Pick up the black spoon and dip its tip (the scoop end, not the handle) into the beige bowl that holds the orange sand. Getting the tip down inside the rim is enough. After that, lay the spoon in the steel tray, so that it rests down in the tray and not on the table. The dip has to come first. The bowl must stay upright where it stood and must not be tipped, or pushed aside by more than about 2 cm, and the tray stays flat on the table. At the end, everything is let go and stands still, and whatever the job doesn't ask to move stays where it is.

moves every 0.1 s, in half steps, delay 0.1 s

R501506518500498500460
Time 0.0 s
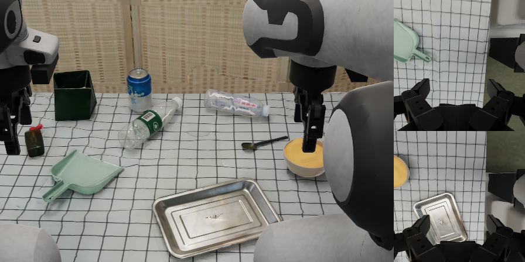C537 R549648440501600497501497400085e552561326 L423647437498600497503497400085e429561321

R500514534500498502460
R501532576500494502460
R501544606500492504460
R500550626500488506467
R500550626500486508477
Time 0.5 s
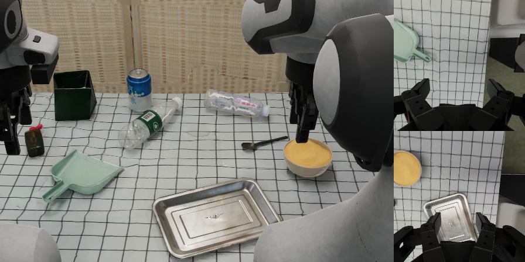C537 R549654453500600498505498400053e552556339 L423647437498600497503497400085e429561321

R500550624500484508486
R498552622500484508495
R500558624500484508500
R500558622500482510500
R501562618500482510500
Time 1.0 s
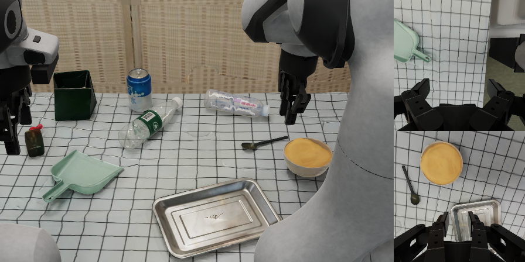C537 R550670487493600497521499402030e552557381 L423647437498600497503497400085e429561321

R501564618498484510500
R501572616498484508500
R499576612498484508500
R499588600498486506500
R500596588498488506500
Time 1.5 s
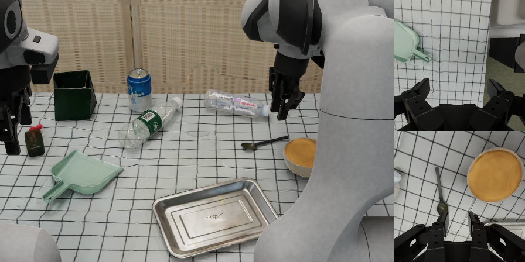C537 R550688516487599495535500406030e552572412 L423647437498600497503497400085e429561321

R499582556500492506500
R499560528500496504500
R500520506
R498504504
R498500502
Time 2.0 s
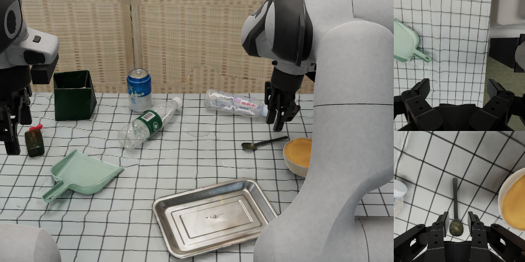C537 R550704526485599493540500408030e554586425 L423647437498600497503497400085e429561321

hold
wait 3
R500514502
R500526504
R500544506
R498552508500498500500
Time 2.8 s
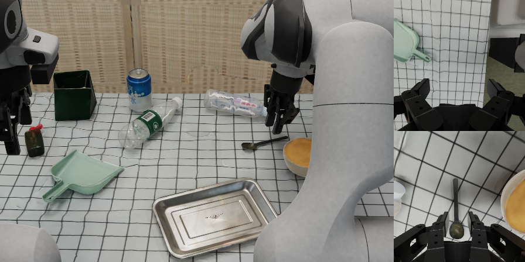C537 R550707526485599493540500408030e554587426 L423647437498600497503497400085e429561321

R498544506
R500534504
R502518502
R500512502
R500506502
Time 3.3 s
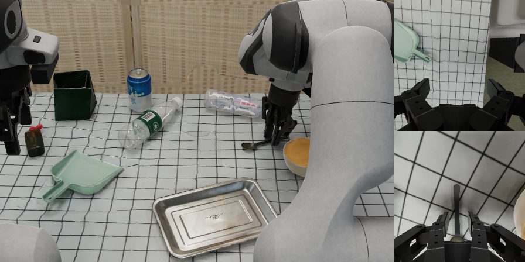C537 R550716526485599493540499408030e554592429 L423647437498600497503497400085e429561321

hold
hold
hold
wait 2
R500500502500500500470
R500500500500500500470
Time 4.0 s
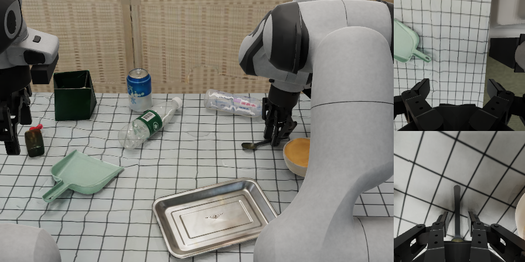C537 R550716526485599493540500409028e554593430 L423647437498600497503497400085e429561321

R500500500500500500474
R500502500500500500483
R500502500500500500492
R500502500500500500492
R500502500500500500492
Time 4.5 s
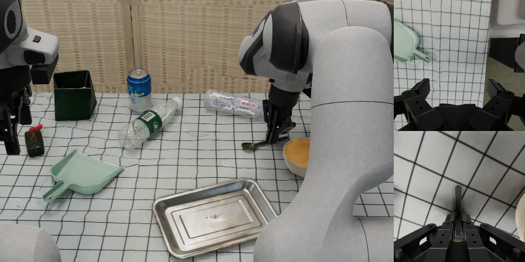C537 R550716527485599493540500409008e554592429 L423647437498600497503497400085e429561321

hold
R500488500
R500472498
R504436492
R509408482
R515418475
R515444471
R509484480
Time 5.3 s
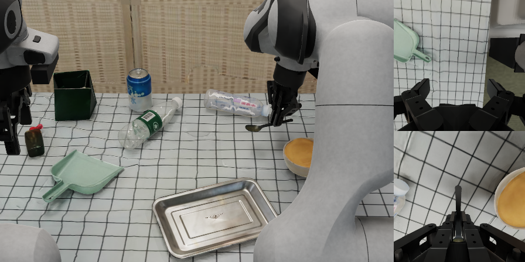C537 R552700524484599493540500408008e554584423 L423647437498600497503497400085e429561321

R504496492
hold
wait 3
R510486492502500494492
R521472487504500490492
R552450464513500471492
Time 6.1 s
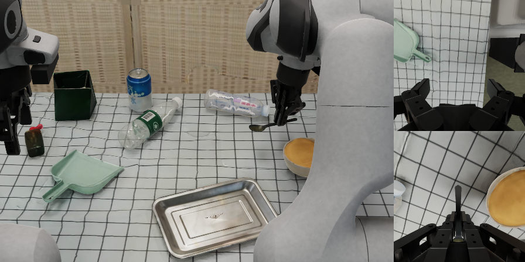C537 R554698522487599494541500409008e554580420 L423647437498600497503497400085e429561321

R578440449520500453492
R593450434527500441492
R591466432527500441492
R583504444524500449492
R568528451520500459492
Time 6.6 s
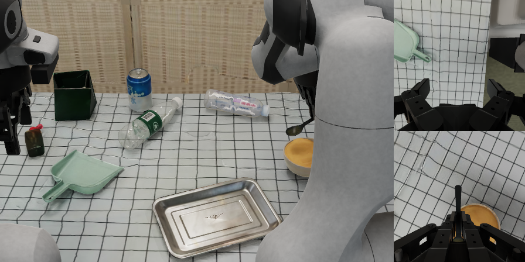C537 R575686510530595513541500409008e549566404 L423647437498600497503497400085e429561321

R531544473511500478492
R507544488504500490492
R494528502
R498518502
R500506498
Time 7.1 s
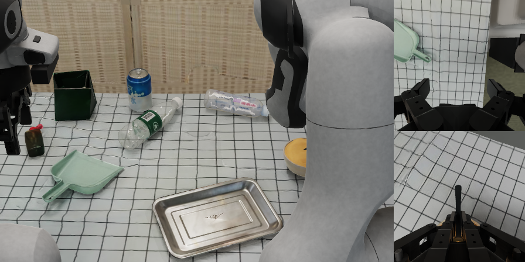C537 R580695505543588519541500409008e547567405 L423647437498600497503497400085e429561321

hold
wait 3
R502490500
R504480500
R485454485498500506492
R463436468493500512492
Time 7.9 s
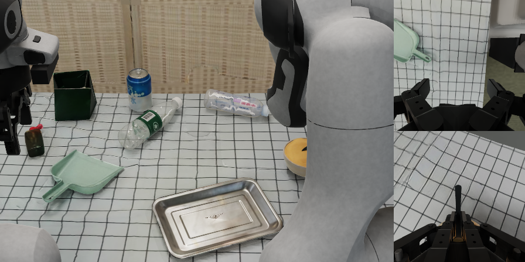C537 R580693505543588520541500409008e547566403 L423647437498600497503497400085e429561321

R421452438489500522492
R395480421487500525492
R382514413485500531492
R384518417484500535492
R390520419482500537492
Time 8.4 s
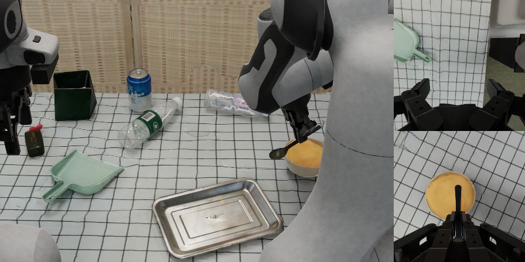C537 R560687491527596512541500409008e549559389 L423647437498600497503497400085e429561321

R390526419482500537492
R387538421484500535492
R389542423486500533492
R395556427489500530492
R399566433491500526492
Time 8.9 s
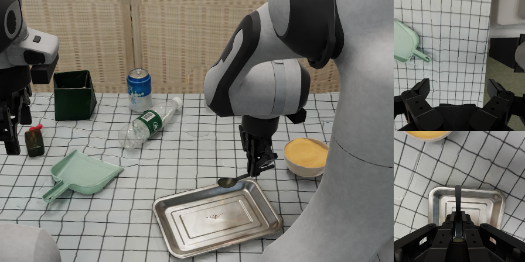C537 R529696468494600497540499408008e547557384 L423647437498600497503497400085e429561321

R428572455495500516492
R451572470498500506492
R478554489
R488544497
R496524504
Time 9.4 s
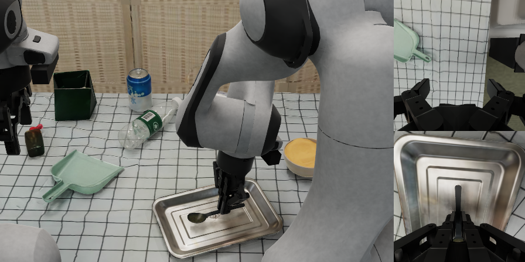C537 R516712458486599493540499408008e540561392 L423647437498600497503497400085e429561321

R498514502
R496504500
hold
hold
hold
